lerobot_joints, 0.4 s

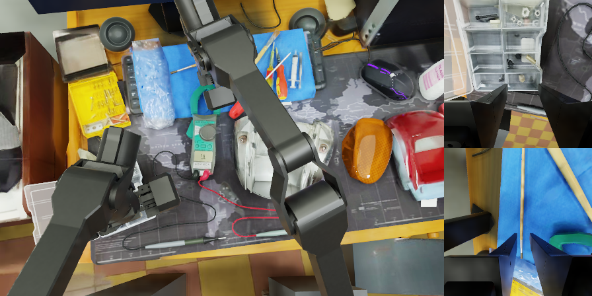R joints 25 139 128 -52 4 97, 530 23 69, 43 13 -89, -85 -26 -45, 17. L joints -11 84 53 -59 0 -31, 226 164 48, -1 -1 -100, 34 -94 0, 43. Camera 152 1 752, 27 -1 -96, -3 -100 0
{"right_j1.pos": 25.0, "right_j2.pos": 139.1, "right_j3.pos": 127.6, "right_j4.pos": -52.2, "right_j5.pos": 3.6, "right_j6.pos": 96.9, "right_grip.pos": 20, "left_j1.pos": -11.0, "left_j2.pos": 84.0, "left_j3.pos": 52.9, "left_j4.pos": -59.4, "left_j5.pos": 0.4, "left_j6.pos": -30.9, "left_grip.pos": 50}

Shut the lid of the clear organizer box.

{"right_j1.pos": 25.2, "right_j2.pos": 135.4, "right_j3.pos": 125.7, "right_j4.pos": -53.5, "right_j5.pos": 3.9, "right_j6.pos": 97.0, "right_grip.pos": 28, "left_j1.pos": -11.0, "left_j2.pos": 82.7, "left_j3.pos": 56.9, "left_j4.pos": -64.7, "left_j5.pos": 0.4, "left_j6.pos": -30.9, "left_grip.pos": 82}
